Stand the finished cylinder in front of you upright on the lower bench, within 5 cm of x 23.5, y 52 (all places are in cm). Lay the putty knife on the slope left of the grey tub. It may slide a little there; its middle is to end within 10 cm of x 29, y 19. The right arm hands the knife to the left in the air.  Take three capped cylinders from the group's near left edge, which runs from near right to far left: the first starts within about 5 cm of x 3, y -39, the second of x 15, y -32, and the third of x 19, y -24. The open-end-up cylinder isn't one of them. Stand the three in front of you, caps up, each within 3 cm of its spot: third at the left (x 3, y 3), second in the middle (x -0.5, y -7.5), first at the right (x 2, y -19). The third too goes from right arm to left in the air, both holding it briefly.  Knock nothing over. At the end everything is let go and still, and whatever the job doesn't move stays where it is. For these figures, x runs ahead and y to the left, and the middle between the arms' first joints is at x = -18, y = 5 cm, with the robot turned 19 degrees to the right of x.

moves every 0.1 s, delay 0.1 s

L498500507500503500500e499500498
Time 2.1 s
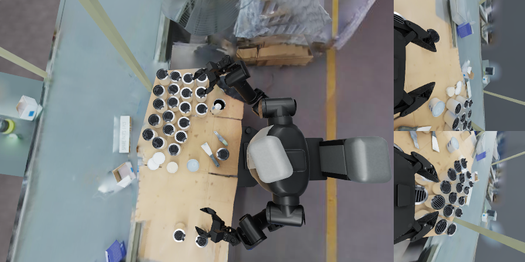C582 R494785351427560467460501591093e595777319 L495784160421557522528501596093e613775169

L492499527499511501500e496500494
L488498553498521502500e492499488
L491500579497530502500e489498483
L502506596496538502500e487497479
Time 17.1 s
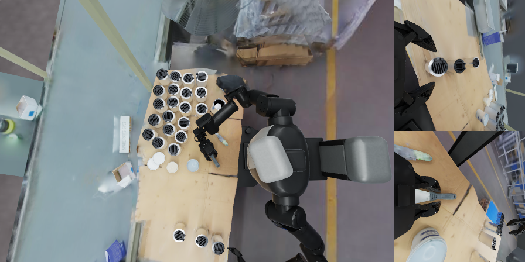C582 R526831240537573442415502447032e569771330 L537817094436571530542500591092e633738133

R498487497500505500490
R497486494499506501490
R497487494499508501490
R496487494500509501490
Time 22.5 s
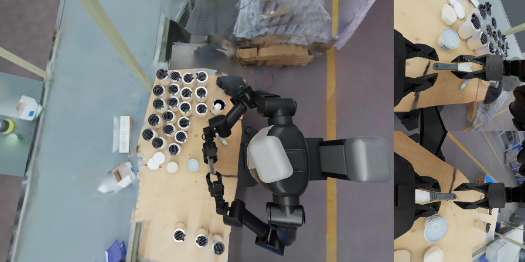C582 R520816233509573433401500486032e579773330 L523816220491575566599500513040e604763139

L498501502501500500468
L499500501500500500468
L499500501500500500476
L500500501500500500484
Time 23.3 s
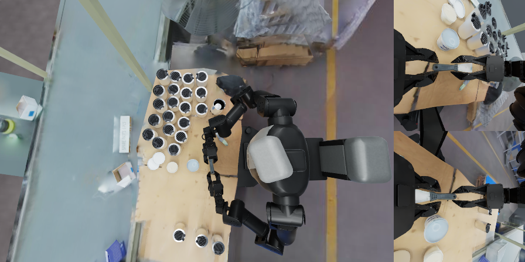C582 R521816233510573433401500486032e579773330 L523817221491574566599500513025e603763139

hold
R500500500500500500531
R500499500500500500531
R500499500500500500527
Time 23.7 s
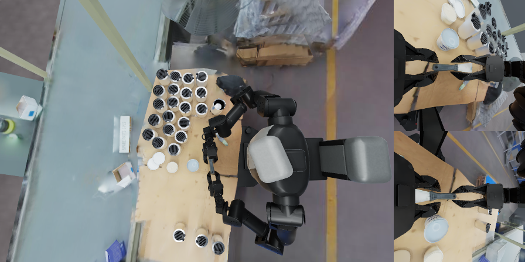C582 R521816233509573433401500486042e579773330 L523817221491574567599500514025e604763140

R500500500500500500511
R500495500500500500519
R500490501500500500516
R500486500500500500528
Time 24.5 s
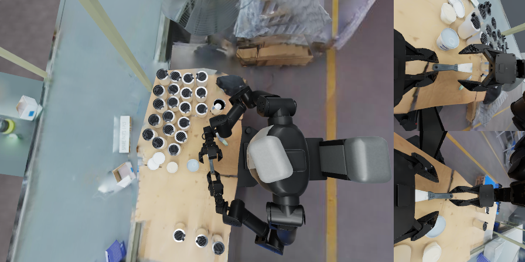C582 R520809233509573433401500487092e577773329 L523817221491574567599500514025e604763140

R500486500
R500492500
R500497500
hold
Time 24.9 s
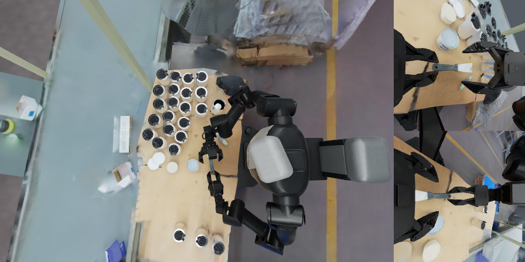C582 R520804233509573433401500487092e575773329 L523817221491574567599500514025e604763139

hold
L502500490
L503500480
L504501472
L504501470
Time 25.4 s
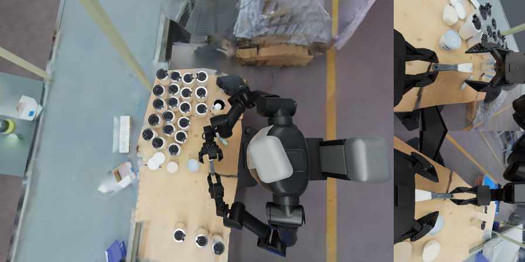C582 R520804233509573433401500487092e575773329 L524816216491574567599500513025e606761138

L504501469
L503501469
L503501469
L504501469
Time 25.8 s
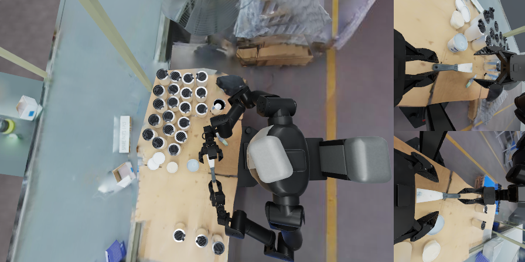C582 R520804233509573433401500487092e575773329 L525816205491574567599500513025e611756134

L503502469499498499490
L502503469499497499490
L500504470500494499490
L498506471501491499490
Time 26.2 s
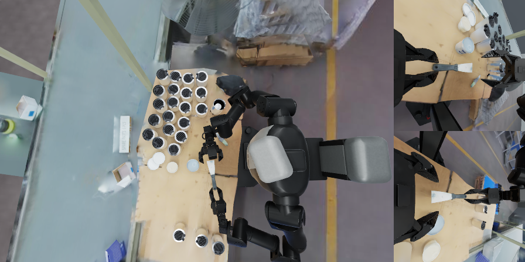C582 R520804233509573433401500487092e575773329 L526817193490574566599500516025e616753133

L495508473502486498490
L492509474502483498490
L491510477502482498490
L490511480503480498490
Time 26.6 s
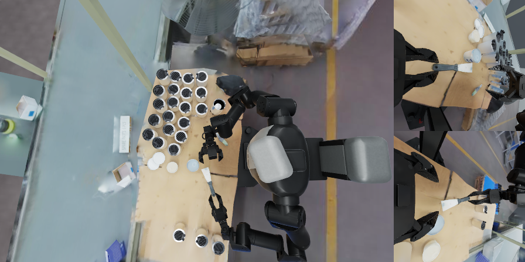C582 R520804233509573433401500487092e575773329 L524820183479573565594497534025e621753136

L489512484503480498490
L489512486503480497490
L488511488503480497490
L486510489503480498490
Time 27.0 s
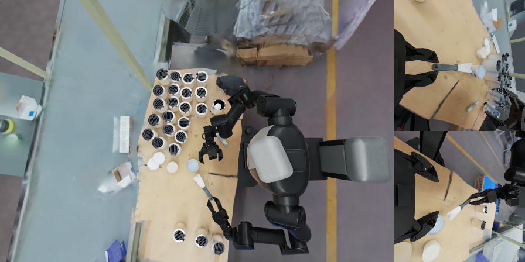C582 R520804233509573433401500487092e575773329 L520825176464573559580492559025e626757144

L486510490503480499490
L486510490503480499490
L486510490503480498490
L486509490503480498490
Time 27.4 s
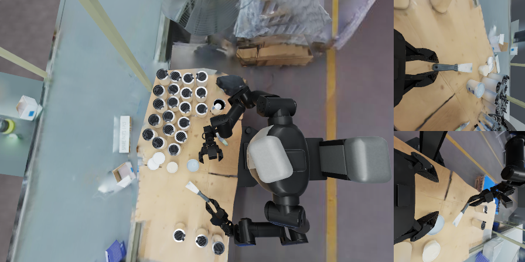C582 R520804233509573433401500487092e575773329 L515831171451572548560488579025e627762153

L485510491503480499490
L485513491503480499490
L488518492503483499490
L489521492503485499490e493508512
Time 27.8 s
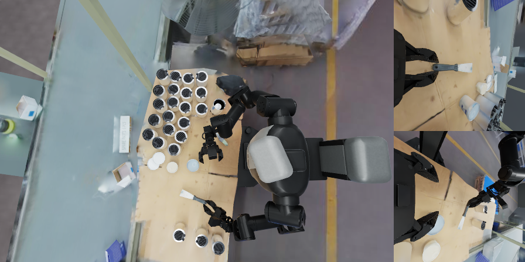C582 R520804233509573433401500487092e575773329 L510836166441572535536484592025e626768163

L494524494502491499490e495502499
L498526498
L500521500
L500516502
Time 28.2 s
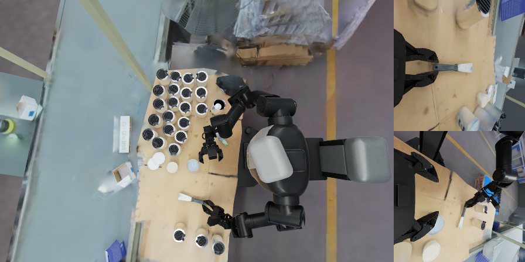C582 R520804233509573433401500487092e575773329 L508846164438572531526482595025e624770165

L499507502500500500526e499497489
L499503502500500500526e500495487
L500501500499501500522
L501502501500500500509
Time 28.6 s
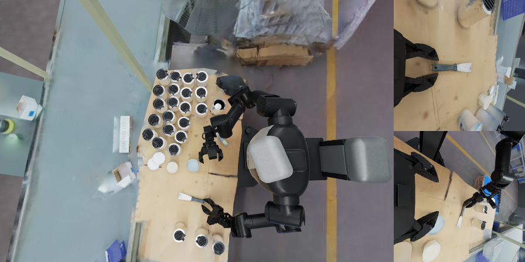C582 R520804233509573433401500487092e575773329 L507848164438572530526482595044e624769163

L505492499
L508484496e510490488
L512473504501505502511e517484484
L516468512501509504511
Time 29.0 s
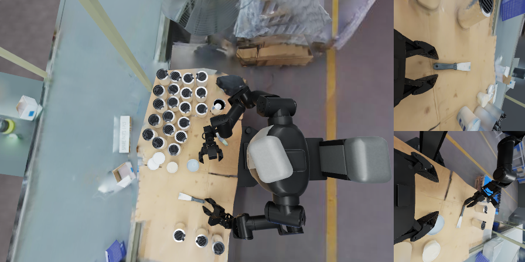C582 R520804233509573433401500487092e575773329 L509844165438571532527481595050e626766161

L518468522503512505519
L518470526503513506514
L517471527503513506520
L518471528503513506515
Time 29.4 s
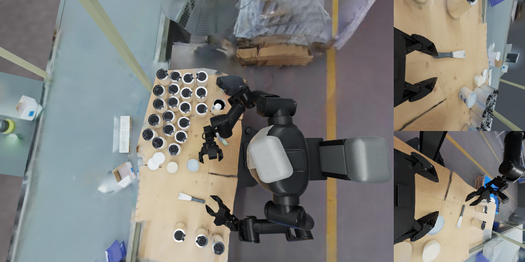C582 R520804233509573433401500487092e575773329 L516831174439565545544481588069e634759156

L514476522502510505521
L511482517501508503515
L506491509501504502510
L502497502
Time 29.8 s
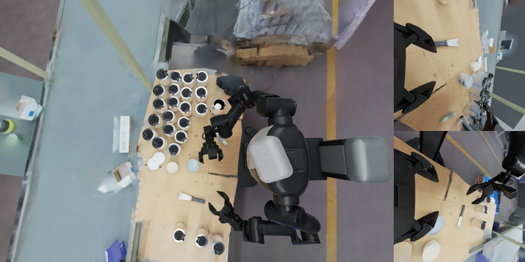C582 R520804233509573433401500487092e575773329 L521822182442560555556481580090e639754155

hold
hold
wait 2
R499500502e502500501
R494501509500503500500e506500502
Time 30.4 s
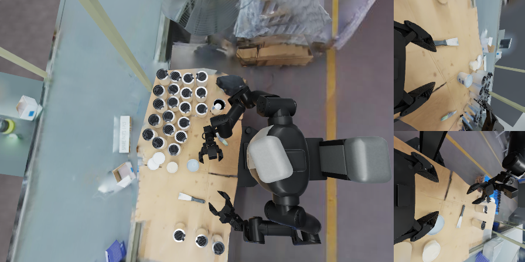C582 R520804233509573433401501487092e575773329 L521822182442559555557481580092e639754155

R486501519499508499500e511500505
R481503530499512498500e517500507
R477505542500515497500e521499509
R476506552501517497500e525498510
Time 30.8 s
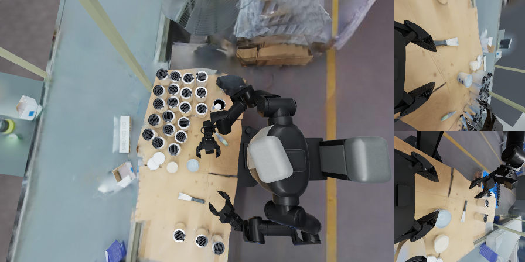C582 R515805241503573431400502498092e580773331 L521822182442559555557481580092e639754155

R477507562502519497500e528497511
R480508571502520497500e531495513
R485509579503521497500e533492514
R489509585505521498500e534490514
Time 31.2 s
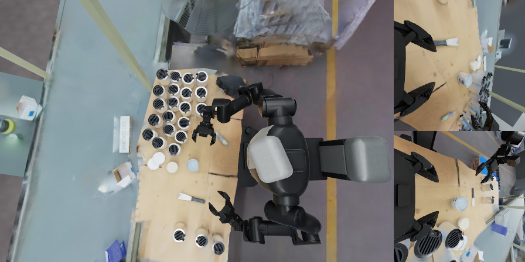C582 R506807266488574434403506524092e591771335 L521822182442559555557481580092e639754155

R495507587506521498500e533489514
R500504587507520498500e531487513
R505501583507518498500e529486512
R508498577507516499500e526486511
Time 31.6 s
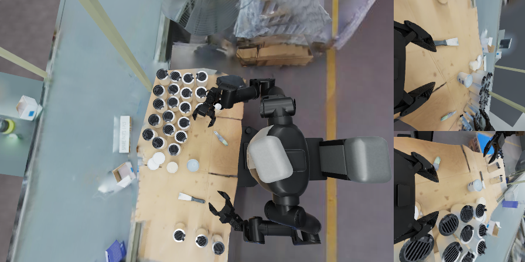C582 R504809300473580446414505551092e603767340 L521822182442559555557481580092e639754155

R511496568507513499500e524486510
R511495555507511499500e519488508
R509496541505508500500e514491506
R506497524503504500500e509494503
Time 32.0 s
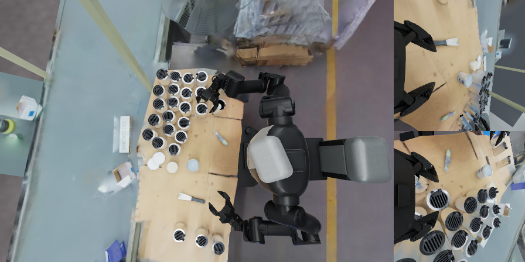C582 R508807324466584458424501565092e611762344 L521822182442559555557481580092e639754155

R503499511e503497502
R501500504
hold
hold
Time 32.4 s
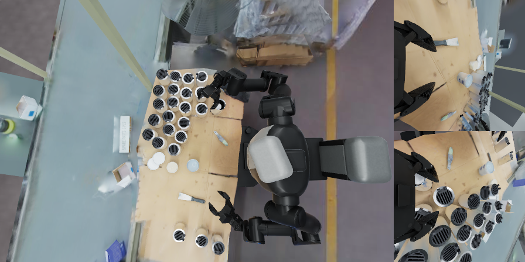C582 R509807329465585461426500567092e613761344 L521822182442559555557481580092e639754155

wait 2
R499505498
R496509495
R495512493
R494512493
R494512493
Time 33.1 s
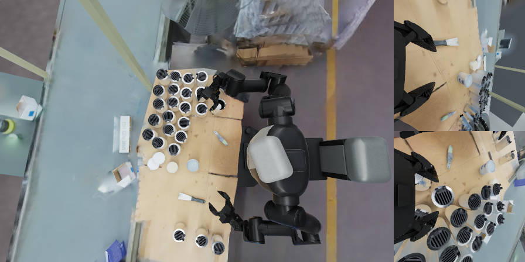C582 R508810327465585461426500567092e612762344 L521822182442559555557481580092e639754155

R494512493
R494512494
R494513494
R496508496
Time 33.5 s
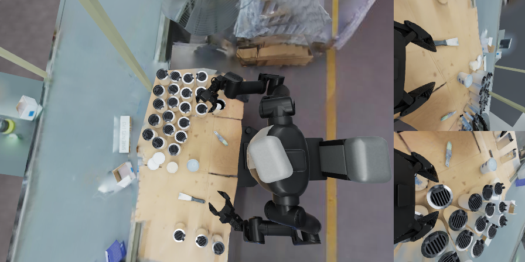C582 R506815325465585461426500567092e611763343 L521822182442559555557481580092e639754155

R496507496
R495508496
R496508496
R496507496
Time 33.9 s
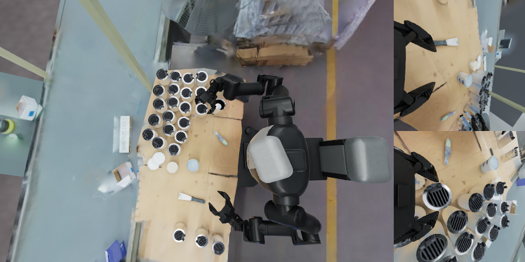C582 R505818323465585461426500567092e609764342 L521822182442559555557481580092e639754155

R496507496
R496507496
R497505497500500500476
R498502499500500500476
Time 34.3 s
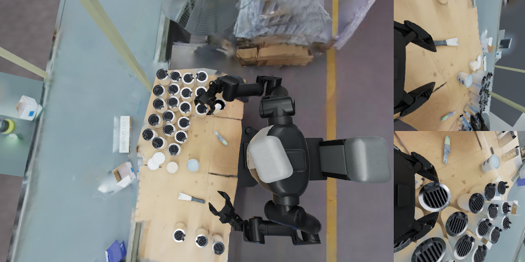C582 R504821322465585461426500567091e609765341 L521822182442559555557481580092e639754155

R499501500500500501480
R499501500500501500486
R499496500500501500486
R499492500500500500486
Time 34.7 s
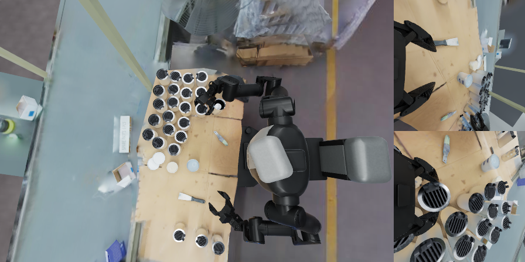C582 R503821322465585461426501567083e608765341 L521822182442559555557481580092e639754155

R499487499
R498484500
R497484500
R497485500
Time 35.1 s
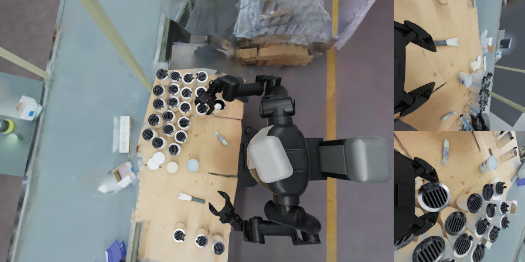C582 R504818322466585460426501567083e608765342 L521822182442559555557481580092e639754155

R497490500
R497494500
R498497500
R498497500
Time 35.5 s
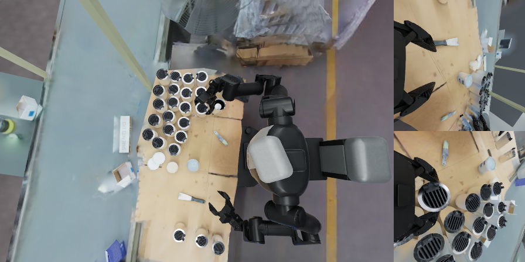C582 R504815322465585460426501567083e607764343 L521822182442559555557481580092e639754155

R498497500
R499498500
hold
hold
hold
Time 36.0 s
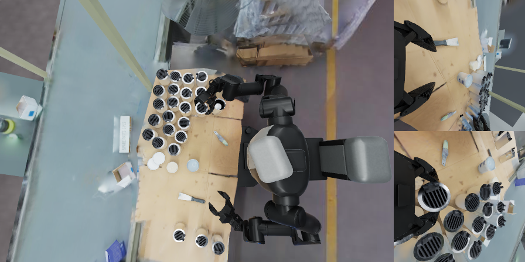C582 R503815322465585461426501567083e607764343 L521822182442559555557481580092e639754155

hold
R499499492500497500490e498500501
R499498471500489501490e492500503
R500497445499479502490e484499507
R508497427499471501490e478498510
R519499422500467500490e475497511
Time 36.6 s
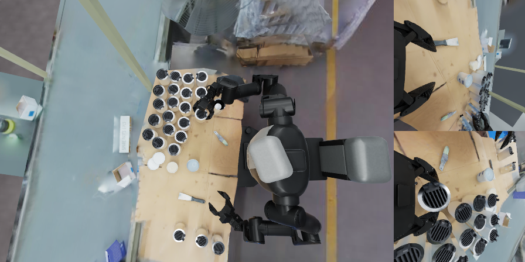C582 R503814307472584454414499551083e603764345 L521822182442559555557481580092e639754155

R528500426500467500490e475495511
R534502439500470499490e479494510
R533503456501476499490e483495508
R523503474501485499490e489497505
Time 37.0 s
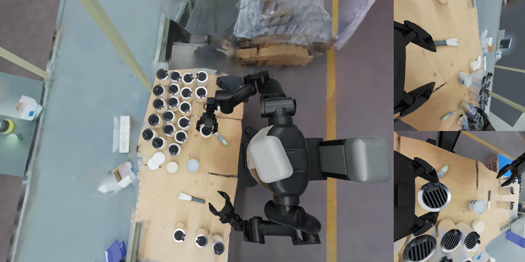C582 R514814281494585447400499510083e595762349 L521822182442559555557481580092e639754155

R510502489500494499490e495499502
R502501498
hold
hold
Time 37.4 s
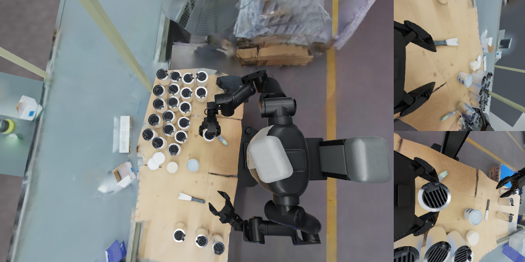C582 R518814276500585447400500500083e592761350 L521822182442559555557481580092e639754155

hold
R501506500
R500509500
R501512500
R501512500
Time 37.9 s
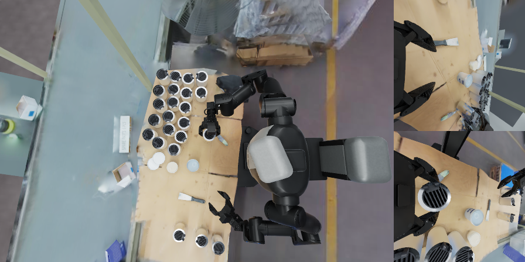C582 R518816276500585447400500500083e593761350 L521822182442559555557481580092e639754155

R502512499
R501511499
R501507499500500500514
R501503499500500500510
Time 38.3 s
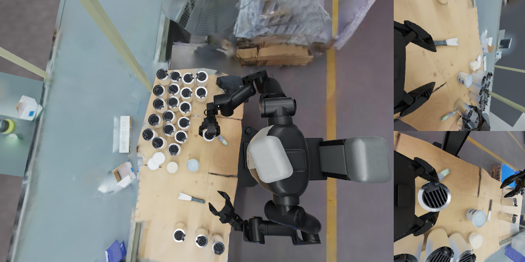C582 R518820276500585447400500500083e593762349 L521822182442559555557481580092e639754155

R501501499500500500508
R501501499500500500505
R501497500
R501492501
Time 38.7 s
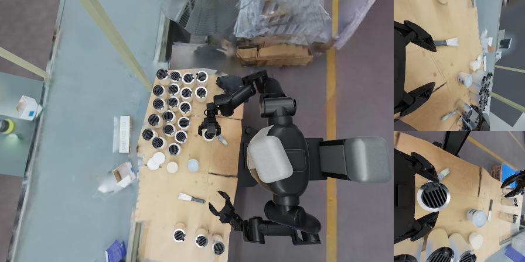C582 R518820276500585447400500500092e593762349 L521822182442559555557481580092e639754155

R500488503
R500487504
R500486504
R500486504
